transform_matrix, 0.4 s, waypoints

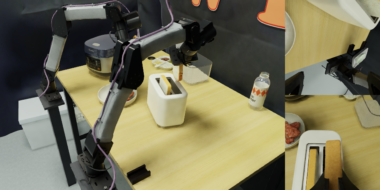R 454 -179 282, 27 69 -68, 95 -32 5, 7. L 324 9 244, -10 -63 -77, 20 -77 61, 79. Camera -150 -873 697, 44 72 -54, 85 -53 0
right matrix: 0.185 0.945 0.269 0.454 0.653 -0.323 0.685 -0.179 0.734 0.048 -0.677 0.282; gripper: 0.007
left matrix: 0.974 0.204 -0.095 0.324 0.099 -0.767 -0.634 0.009 -0.203 0.609 -0.767 0.244; gripper: 0.079

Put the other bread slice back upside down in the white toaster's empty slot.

right matrix: 0.215 0.949 0.230 0.447 0.641 -0.315 0.700 -0.176 0.737 -0.003 -0.676 0.273; gripper: 0.004
left matrix: 0.989 -0.135 -0.067 0.324 -0.150 -0.903 -0.402 0.036 -0.006 0.408 -0.913 0.192; gripper: 0.080
